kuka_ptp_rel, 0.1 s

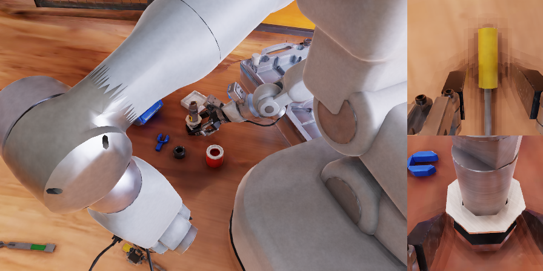R joints -37 85 -61 51 42 4 12, 389 203 14, 48 63 -61, 79 -61 0, 74. L joints 115 -28 -1 -90 -97 -21 -19, 33 505 21, 31 24 -92, 61 -79 0, 39. Camera -350 484 867, 60 -26 -75, -40 -92 0

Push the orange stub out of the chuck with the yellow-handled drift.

R: GRIP(73.8)
L: PTP_REL {A1 -0.38, A2 -0.29, A3 0.13, A4 0.44, A5 0.12, A6 0.20, A7 0.11}
L: GRIP(37.8)
